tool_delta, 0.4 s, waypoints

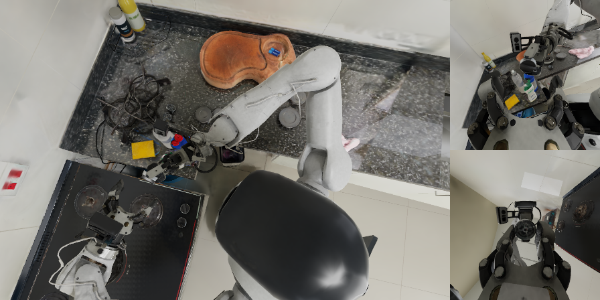R -208 630 59, -82 -18 -54, -25 97 6, 43. L -235 626 18, 46 6 88, 85 24 -46, 93. Camera 1010, 0 98 20, 100 0 0

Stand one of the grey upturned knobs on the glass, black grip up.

R500500500500500500483 L500502537498500499462
